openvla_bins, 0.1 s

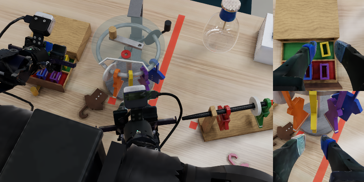R -9 25 772, -10 -53 84, 99 -11 5, 22. L -199 -108 857, 24 -31 92, 95 28 -15, 29. Camera 800, 0 -45 -89

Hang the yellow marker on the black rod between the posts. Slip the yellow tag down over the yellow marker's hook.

128 127 128 128 128 128 61 128 128 131 130 128 126 80
